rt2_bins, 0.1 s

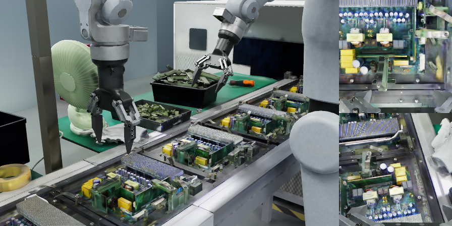R 396 17 158, 11 56 -82, 98 -18 1, 102. L 302 469 143, 0 0 -100, -100 0 0, 88. Camera -253 948 449, 61 -73 -31, -76 -64 0

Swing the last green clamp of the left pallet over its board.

0 128 128 128 128 128 128 0 128 129 129 129 127 129 0
